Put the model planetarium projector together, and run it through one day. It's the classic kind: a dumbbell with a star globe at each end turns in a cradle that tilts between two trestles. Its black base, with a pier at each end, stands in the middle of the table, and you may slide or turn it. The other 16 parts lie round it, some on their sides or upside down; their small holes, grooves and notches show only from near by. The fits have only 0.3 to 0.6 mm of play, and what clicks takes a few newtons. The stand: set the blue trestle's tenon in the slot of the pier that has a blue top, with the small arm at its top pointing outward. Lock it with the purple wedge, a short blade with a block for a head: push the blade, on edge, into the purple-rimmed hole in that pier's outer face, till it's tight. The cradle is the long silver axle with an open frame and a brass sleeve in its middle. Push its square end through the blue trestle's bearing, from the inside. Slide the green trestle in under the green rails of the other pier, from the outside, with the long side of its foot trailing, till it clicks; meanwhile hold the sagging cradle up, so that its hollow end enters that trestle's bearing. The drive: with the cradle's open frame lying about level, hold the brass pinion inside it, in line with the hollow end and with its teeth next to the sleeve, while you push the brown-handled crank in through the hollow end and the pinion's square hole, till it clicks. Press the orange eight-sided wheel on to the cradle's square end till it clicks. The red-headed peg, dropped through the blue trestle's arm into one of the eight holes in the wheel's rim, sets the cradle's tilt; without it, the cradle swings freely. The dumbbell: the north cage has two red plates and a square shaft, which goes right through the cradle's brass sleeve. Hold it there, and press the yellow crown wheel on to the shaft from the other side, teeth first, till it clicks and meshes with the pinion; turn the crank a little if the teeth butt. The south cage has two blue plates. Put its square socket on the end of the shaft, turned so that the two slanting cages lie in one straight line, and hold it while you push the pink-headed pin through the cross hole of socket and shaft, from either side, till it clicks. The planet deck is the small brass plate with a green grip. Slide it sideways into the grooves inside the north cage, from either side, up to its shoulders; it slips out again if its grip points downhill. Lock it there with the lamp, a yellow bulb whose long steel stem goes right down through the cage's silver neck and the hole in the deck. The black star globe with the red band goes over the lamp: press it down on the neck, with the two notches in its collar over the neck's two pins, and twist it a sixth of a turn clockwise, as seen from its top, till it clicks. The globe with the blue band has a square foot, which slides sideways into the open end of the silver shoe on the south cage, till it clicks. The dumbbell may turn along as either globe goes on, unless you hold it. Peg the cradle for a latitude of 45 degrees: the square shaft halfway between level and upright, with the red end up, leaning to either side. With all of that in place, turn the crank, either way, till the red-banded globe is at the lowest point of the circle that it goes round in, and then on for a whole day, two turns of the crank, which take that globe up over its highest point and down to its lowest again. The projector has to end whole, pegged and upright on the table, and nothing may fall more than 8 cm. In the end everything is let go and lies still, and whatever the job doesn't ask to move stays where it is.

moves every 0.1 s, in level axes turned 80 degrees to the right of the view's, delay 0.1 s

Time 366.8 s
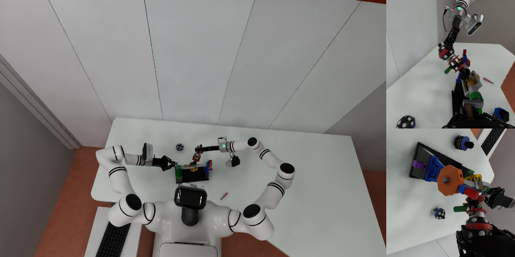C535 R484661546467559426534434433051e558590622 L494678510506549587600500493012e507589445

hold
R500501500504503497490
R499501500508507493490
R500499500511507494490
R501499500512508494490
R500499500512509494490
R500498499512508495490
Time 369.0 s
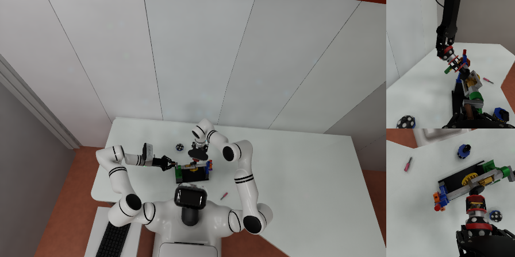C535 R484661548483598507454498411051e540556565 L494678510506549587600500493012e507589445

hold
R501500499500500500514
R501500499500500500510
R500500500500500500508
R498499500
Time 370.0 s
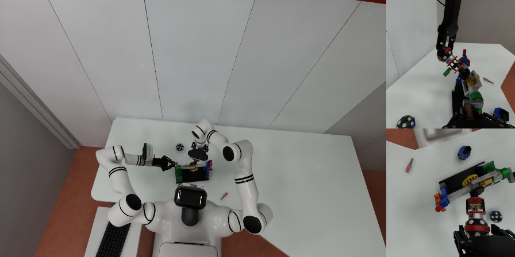C535 R485658548483598507455499411060e541553566 L494678510506549587600500493012e507589445

R520478492500490499476
R523485491500486499486
R522493491499483499500
R524500491499481498500 L501506500
R522502491500482498500 L503512499
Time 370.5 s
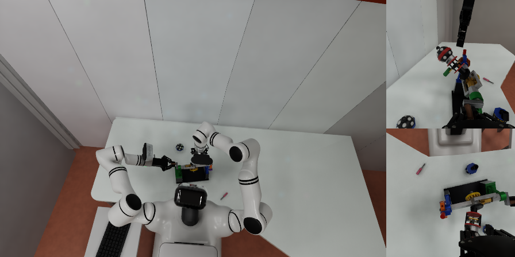C535 R498654543485599502480500402037e545545569 L494679510506549587600500493012e508590445

R523504490500482498500 L507513499
R523505490499481499500 L509512499
R522507491499482499500 L512509499
R521508490499482499500 L514506499
R521510490499481499500 L515502499
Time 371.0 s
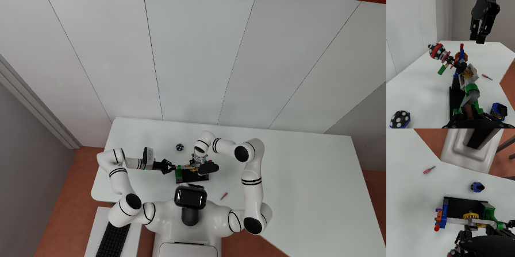C535 R510657538489599497515499401037e547542572 L499685509506549587600500493012e508593444

R521510490499482499500 L514498500
R520511490499482500500e501499498 L512494500
R519512490498481500500 L511492499
R518513491499481500500 L508489499
R518514491499482500500 L506488499
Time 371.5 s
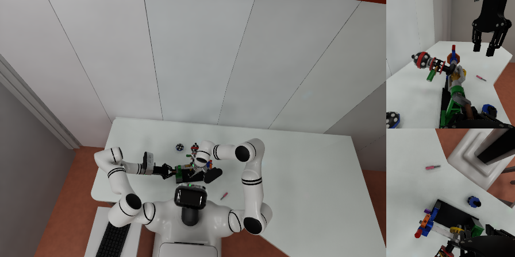C535 R520663533491599492548497412037e546543572 L505682509506549587600500494012e508590443

R518515491498481499500 L503492500
R516515491498481499500 L500497500
R514515492498482500500
R514516492498482500500
R512516493498482501500
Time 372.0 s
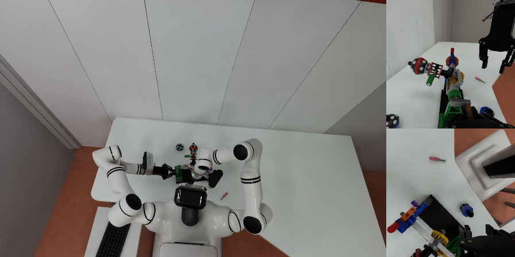C535 R528671529495599487575495434037e543548572 L506680509506549587600500494012e508587442

R511516493498481501500
R509516494498481501500
R508516494498482500500
R506516495497482501500
R503516496497482501500
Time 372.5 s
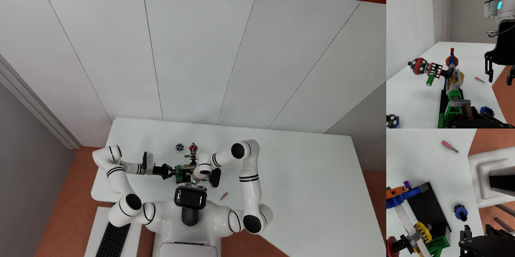C535 R532678525497598481593496464037e540555573 L506680509506549587600500493012e508587442

R501515497498482501500
R499515497497483502500e494517506
R497516499497483502500
R495515499497484502500
R497509500498491500500
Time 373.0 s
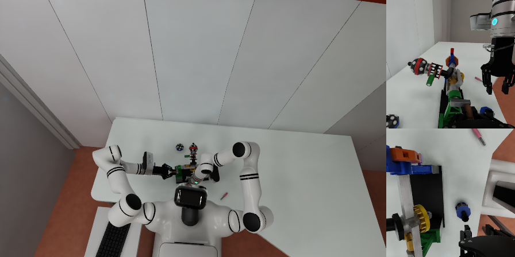C535 R530686524500597476600499498037e537564577 L506680509506549587600500493012e508587442

R499508501499496500500
R498509499499496500500
R497509499500495500500
R498507499500497500500
R499507499499497500500
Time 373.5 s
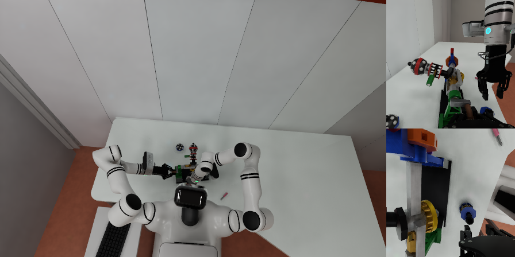C535 R528690524502597475600499506037e536570580 L506680509506549587600500493012e508587442

R498507499499497500500
R498506500499498500500
R500505499499498500500
R500503499
hold
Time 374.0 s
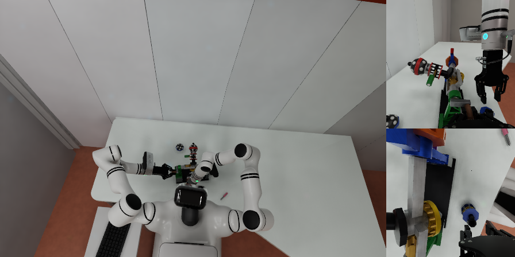C535 R528692524503597474599500510037e535574581 L506680509506549587600500493012e508587442

hold
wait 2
R500509497
R501517495
R503518496501499500500
R502513497
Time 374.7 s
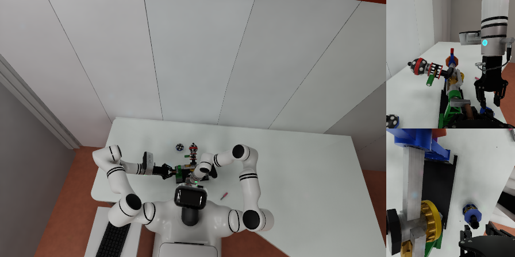C535 R528697522503597474599500511037e535577579 L506680509506549587600500493012e508587442

R501510497
R501510498
R501509498
R501508498
R500507499
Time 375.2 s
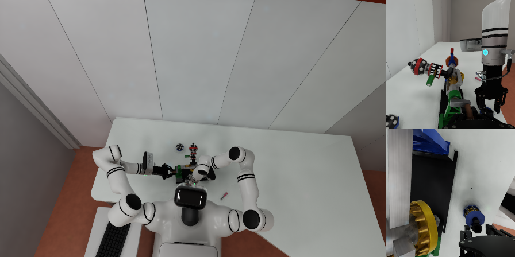C535 R528702521503597475599500511037e534581576 L506680509506549587600500493012e508587442

R500506499
R501507499
R501505500
R501502500500500500464
R499501500500500500464
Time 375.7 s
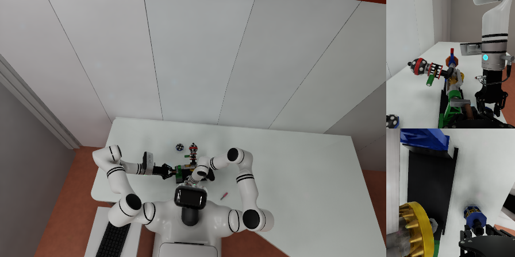C535 R528704520503597475599500511023e534583575 L506680509506549587600500493012e508587442

R500501501500500500478
R500500501500500500481
R500500501500500500481
R500500501500500500481
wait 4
R500490500
R500479500
R494469500500507500490
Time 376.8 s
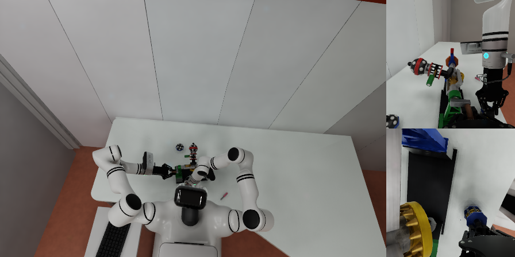C535 R529700520503597475599500512020e535580576 L506680509506549587600500493012e508587442

R491465503500513499490
R492474502500509499490
R489475503500512498490
R489471504500517497490
R485467506500518498490
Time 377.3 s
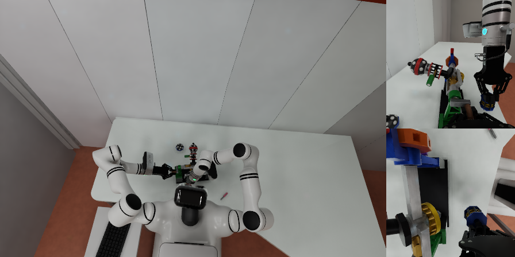C535 R525686523501597475599495487020e536568580 L506680509506549587600500493012e508587442

R484467506500518498490
R483467507500518497490
R483467507500518497490
R488479504500511499490e506484501
R488479504500511499490e506484501
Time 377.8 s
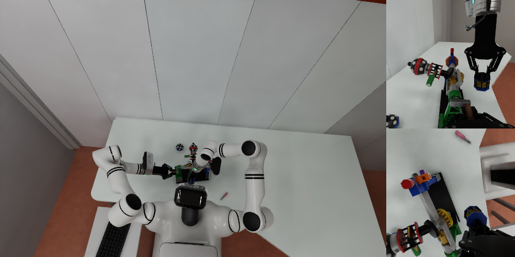C535 R518671526499597475591491459020e539558584 L506680509506549587600500493012e508587442

R485473506500516498490
R487479503499510499490
R488479504499510499490 L500500500501500500515
R485474508500516497490 L501500500501500500515
R487480504500511499490 L501501500500499500512
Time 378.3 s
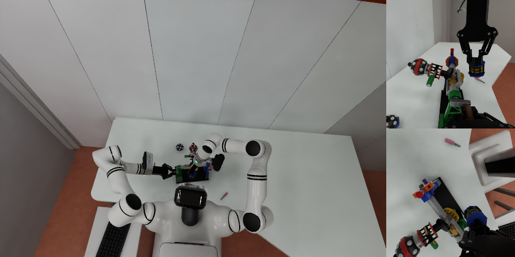C535 R512660530497597476577487437020e542552586 L506680509506548587600500493024e508587442

R488481503499511499490 L500496494
R486475506499516497490 L498492486
R479471508499518498490 L498486483502497501500
R481472507499518497490 L498482483504493502500
R482475508499518497490 L497479498506488503529
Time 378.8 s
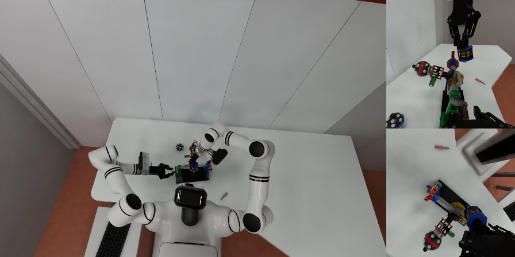C535 R504648534495597476556483419020e545548586 L505674503501546589600502498026e509584438

R483477508499518498490 L495477514508485504529
R485480508499518498490 L495475521508485503517
R485481506498517497490 L494476521507485502500
R490488503499510498490 L496484514505490501500
R492492503499510498490 L497484514505491501500
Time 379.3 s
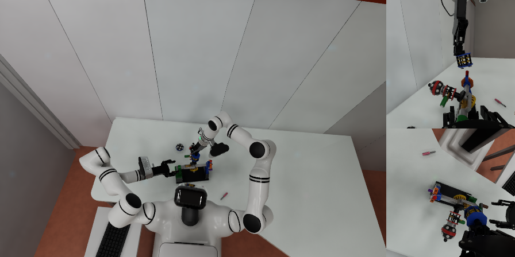C535 R496639538492597476529480407020e546545585 L503662513477533592597507522054e512583431

R492491504499514497490 L495478519506489503500
R491492503499511499490 L497481517506491501500
R493494501499511499490 L497482517507490501500e506516492
R491495503499514498490 L496478520507488503500e508523493
R492495502499510498490 L499483515506491500500
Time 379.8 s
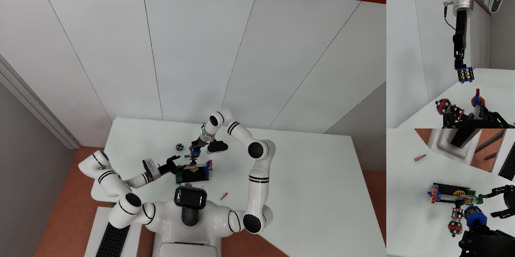C535 R491636541489597477505477403020e546545584 L501651523459521589591510540054e514589429

R495499501498509498490 L498485513506492500500
R496502501498510498490 L497486513506491502500
R496502501499509499490 L499487512506492501500
R496501500499508499490 L499491509504493500500
R498500498499504499490 L500495505503496500500
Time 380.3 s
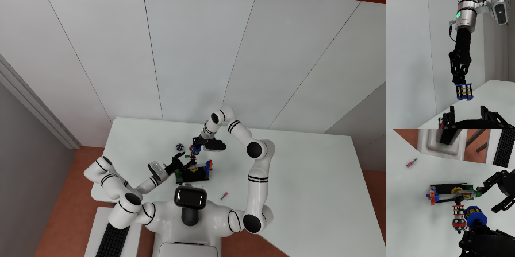C535 R489636542489597477488475404020e545546584 L500644529447512584585508553054e516599430

R499500498 L500496504503497500500
L499495504503496501500
L499495504503495501500
L499496504503495501500
L499495504503496501500
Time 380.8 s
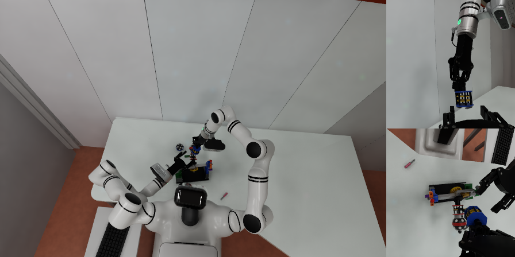C535 R489636542489597476487475404020e545546584 L500641531441507581581506558054e518606432

L499496504503496501500
L498497503502496501500
hold
hold
hold
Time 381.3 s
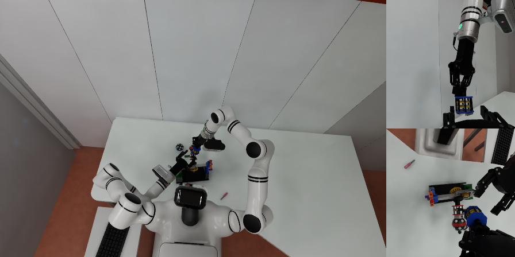C535 R489636542489597476487475404020e545546584 L499640533438504578579505562054e520611434

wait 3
L495500506
L491501511
L492500513
L496500508500501499500
L497500507
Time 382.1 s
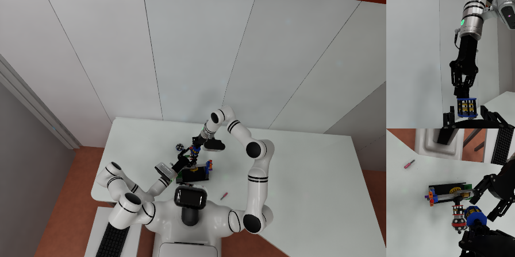C535 R489636541489596476487475404020e545546584 L496640536438504578578505562054e518611437

L496500507
L496500507
L497500507
L498500506
L498500506
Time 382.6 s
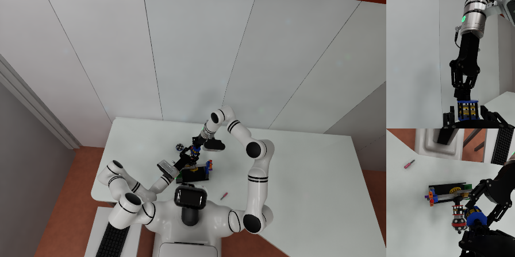C535 R489636541489596476487475404020e545546584 L494640539438504578578505562054e517610438

L497500506
L498500504
L500500502501501500460
L501500501500501500460
L501500500500500500460
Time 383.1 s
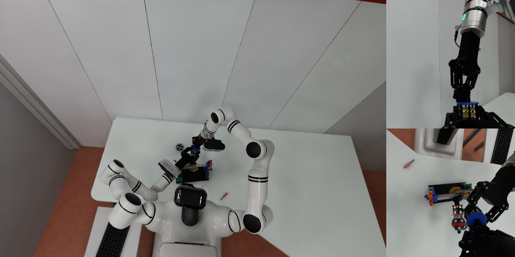C535 R489636541489596476487475404020e545546583 L493640540438504578578505562041e517610440

L500500500500500500460
L500500500500500500460
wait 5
R500500500501500500514
R500500500501500500512
R500500500500500500509
